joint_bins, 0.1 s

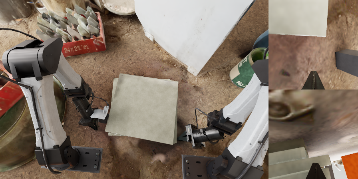R joints -20 149 29 1 -36 61, 105 -183 47, -15 69 -71, -98 -5 17, 0. L joints 8 143 48 -33 12 100, 128 235 58, -56 -28 -78, -82 6 57, 0. Camera 53 11 776, 38 6 -92, 7 -100 -3

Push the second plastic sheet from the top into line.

128 128 127 132 130 129 0 128 128 128 128 128 128 0
